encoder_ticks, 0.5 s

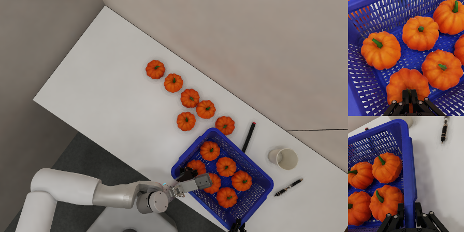R joints -4 23 -1 -122 65 45 -32, 463 -223 92, 78 19 -59, -6 -92 -38, 17. L joints -61 35 72 -100 -97 42 46, 501 29 80, 53 -30 -79, -48 -88 1, 5. Camera 566 191 1012, 6 5 -100, 63 -78 0
2000,2308,2031,662,2787,2560,1679,17,1357,2444,2866,911,942,2527,2568,5

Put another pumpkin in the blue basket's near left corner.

2000,2308,2031,662,2787,2560,1679,0,1363,2444,2875,921,963,2521,2545,24
